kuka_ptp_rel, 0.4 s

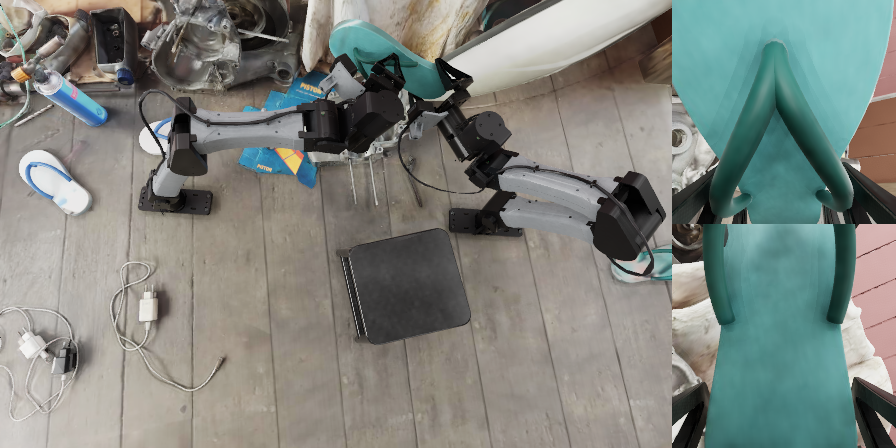R joints 52 59 20 44 18 -70, 253 -196 255, 83 56 7, 15 -34 93, 97. L joints -81 127 122 -22 -63 -95, 236 -97 298, 94 -26 -21, 10 -38 92, 73. Camera -204 -29 890, 19 1 -98, 7 -100 0

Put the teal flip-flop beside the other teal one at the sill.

R: PTP_REL {A1 -0.01, A2 0.31, A3 0.08, A4 -0.13, A5 -0.27, A6 -0.03}
R: GRIP(58.0)
L: PTP_REL {A1 -0.08, A2 0.10, A3 0.02, A4 0.05, A5 -0.07, A6 -0.08}
L: GRIP(32.0)
